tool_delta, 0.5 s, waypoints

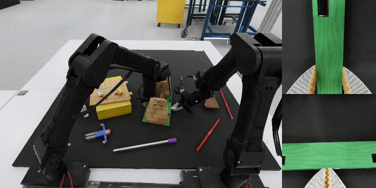R 162 544 529, -69 71 15, 22 1 98, 0. L 37 538 541, 0 99 13, 98 2 -20, 24. Camera 563, 0 65 76, 100 0 0

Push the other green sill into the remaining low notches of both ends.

R495501496499500501500 L500496501501500500511
